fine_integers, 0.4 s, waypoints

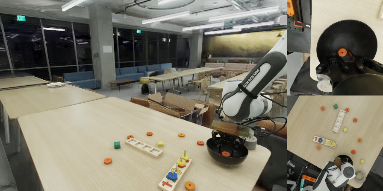R 393 -175 25, 0 0 -100, 99 17 0, 44. Camera 198 563 485, 68 -68 -26, -71 -70 -2
39313,-17455,2534,-20250,-23999,17,4441

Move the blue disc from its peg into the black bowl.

41437,-11219,9516,-20353,-23927,20,5196
